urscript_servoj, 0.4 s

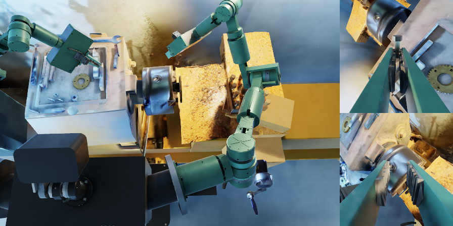R joints -34 53 77 -92 78 113 10, 482 -248 421, 7 53 -85, 64 -67 -36, 22. L joints -1 74 -26 -82 -91 84 58, 441 50 426, 3 -53 -85, -64 64 -42, 5. Camera -82 -213 1308, 33 -2 -94, -3 -100 1
servoj([-0.5876, 0.9260, 1.3456, -1.6011, 1.3568, 1.9798, 0.1716]) # right
rq_move(184) # right
servoj([-0.0235, 1.2957, -0.4595, -1.4314, -1.5812, 1.4615, 1.0060]) # left
rq_move(238) # left

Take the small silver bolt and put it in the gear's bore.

servoj([-0.4590, 0.8634, 1.1351, -1.2895, 1.1809, 2.0136, -0.6172]) # right
rq_move(185) # right
servoj([-0.0576, 1.2935, -0.3627, -1.4536, -1.5882, 1.7270, 0.3198]) # left
rq_move(255) # left
